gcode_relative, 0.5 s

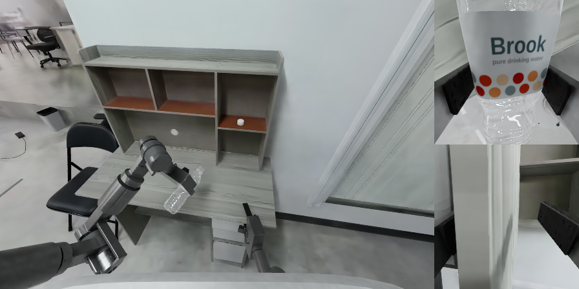R 503 -129 329, 98 14 -17, 17 -2 98, 69. L 529 136 468, 22 -21 -95, -61 -79 3, 61. Base. Camera 58 2 1096, 78 0 -63, 0 -100 0

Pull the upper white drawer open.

T1 G91 G1 X4.5 Y-1.3 Z-3.6 A1.2 B2.7 C-0.1 S70.2
T2 G91 G1 X0.0 Y0.0 Z0.0 A0.0 B0.0 C0.0 S42.1
